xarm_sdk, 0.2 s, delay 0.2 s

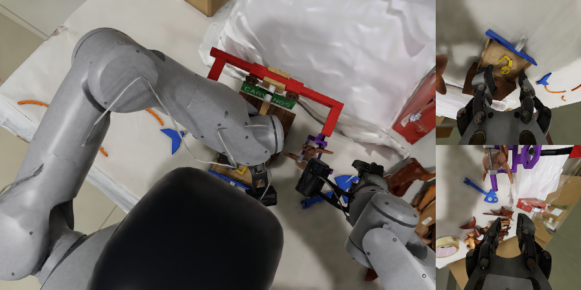R 412 -177 248, 48 15 -86, 86 12 50, 33. L 342 48 69, -3 4 -100, -69 73 5, 48. Camera 122 -30 1221, 19 12 -97, 54 -84 0
right.set_servo_cartesian([412.3, -177.2, 247.6, 150.0, -4.2, 100.2])
right.set_gripper_position(230)
left.set_servo_cartesian([342.4, 48.1, 69.3, 177.4, 0.2, -136.6])
left.set_gripper_position(338)

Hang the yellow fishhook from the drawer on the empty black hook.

right.set_gripper_position(235)
left.set_servo_cartesian([345.3, 44.3, 68.3, 177.8, -0.2, -141.1])
left.set_gripper_position(343)
